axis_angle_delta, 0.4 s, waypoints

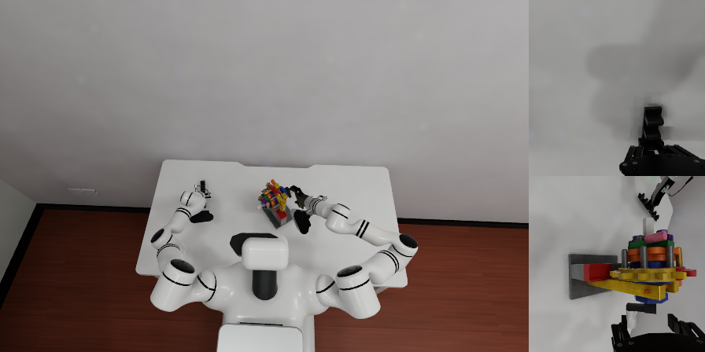R 432 -105 197, 58 38 -72, 59 41 70, 61. L 505 328 25, 49 10 -87, -17 99 2, 21. Camera -157 -18 1373, 50 3 -87, 4 -100 -2

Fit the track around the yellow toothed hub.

right position: 0.0 0.0 0.0; gripper: 6.2
left position: 0.0 0.3 2.7; rotation: 0.94 -0.04 0.34 0.3; gripper: 0.0
